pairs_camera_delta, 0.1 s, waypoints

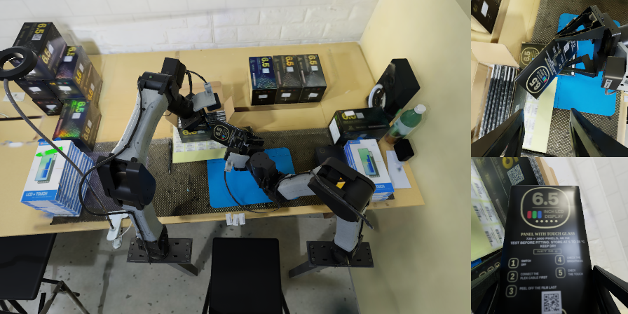R 21 -48 972, -41 -67 61, 32 -74 -60, 91. L -96 -114 865, 51 26 82, 28 85 -45, 46. Camera 948, 0 -47 -89

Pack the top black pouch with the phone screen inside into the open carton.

R: position x=-36 y=-20 z=-31 rotation rx=+13.9 ry=-5.6 rz=-14.3 grip=-13 | L: position x=-1 y=+0 z=-1 rotation rx=+0.1 ry=-0.1 rz=-0.1 grip=-1
